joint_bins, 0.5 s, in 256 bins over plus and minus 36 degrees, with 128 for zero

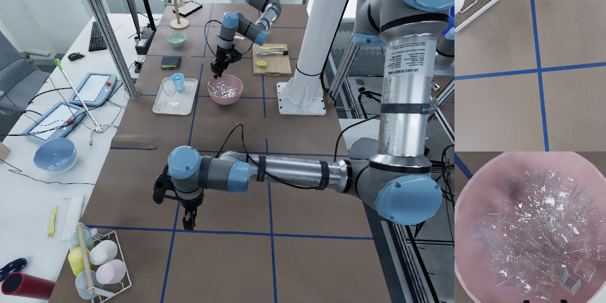R joints 30 -49 95 -83 100 -69, 474 -40 126, 23 14 -96, 62 74 26, 34. L joints -89 -89 -95 -92 -136 0, 494 806 232, 3 1 -100, -8 -100 -1, 88. Camera 366 1113 1017, 3 -58 -82, -100 -4 -1

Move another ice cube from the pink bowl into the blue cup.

127 129 117 139 127 129 99 128 128 128 128 128 128 255
